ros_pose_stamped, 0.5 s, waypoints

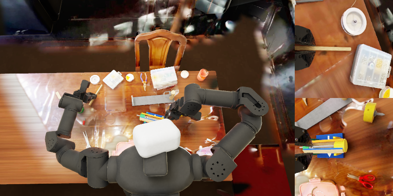R 284 -92 225, 1 27 -96, -96 28 7, 12. L 519 425 29, 44 -23 -87, -47 -88 0, 8. Camera 28 25 1325, 33 0 -94, -2 -100 0
right_pose: {position: {x: 0.2842, y: -0.0916, z: 0.2250}, orientation: {x: -0.590, y: 0.796, z: 0.105, w: 0.085}}
right_gripper: {position: 0.0123}
left_pose: {position: {x: 0.5188, y: 0.4248, z: 0.0286}, orientation: {x: 0.938, y: -0.233, z: 0.251, w: 0.062}}
left_gripper: {position: 0.0085}

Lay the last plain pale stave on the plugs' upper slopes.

right_pose: {position: {x: 0.2842, y: -0.0918, z: 0.2251}, orientation: {x: -0.591, y: 0.796, z: 0.105, w: 0.085}}
right_gripper: {position: 0.0118}
left_pose: {position: {x: 0.4652, y: 0.3103, z: 0.1419}, orientation: {x: 0.871, y: -0.411, z: 0.261, w: 0.068}}
left_gripper: {position: 0.0000}
